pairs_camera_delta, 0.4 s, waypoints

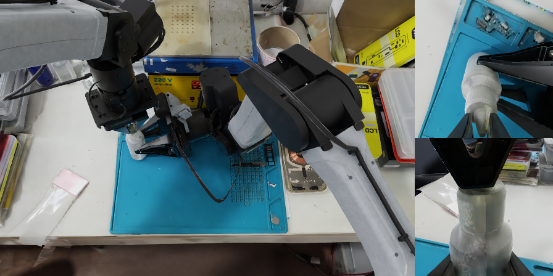R -130 8 729, -95 30 -6, -29 -84 45, 31. L -137 -22 666, -2 47 88, 91 -36 21, 13. Camera 697, 2 -45 -89

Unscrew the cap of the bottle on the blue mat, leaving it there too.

R: position x=+0 y=+0 z=+0 grip=-15 | L: position x=-1 y=-4 z=-7 rotation rx=+1.5 ry=-25.1 rz=-47.8 grip=-13
